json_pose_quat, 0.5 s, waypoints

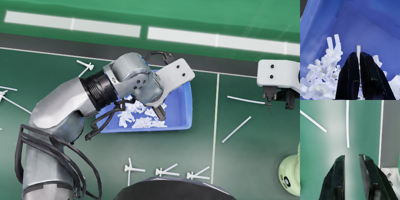R 328 -201 75, -1 19 -98, 100 -3 -1, 16. L 294 42 15, 15 -19 -97, -75 -66 1, 4. Camera 115 38 686, 24 4 -97, 16 -99 0
{"right": {"position": [0.328, -0.201, 0.075], "rotation": [0.070, -0.715, -0.692, -0.063], "gripper": 0.016}, "left": {"position": [0.294, 0.042, 0.015], "rotation": [0.055, 0.906, -0.406, 0.110], "gripper": 0.004}}

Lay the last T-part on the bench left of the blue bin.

{"right": {"rotation": [0.069, -0.715, -0.693, -0.064]}, "left": {"position": [0.296, 0.046, 0.067], "rotation": [0.333, 0.864, -0.350, 0.139], "gripper": 0.000}}
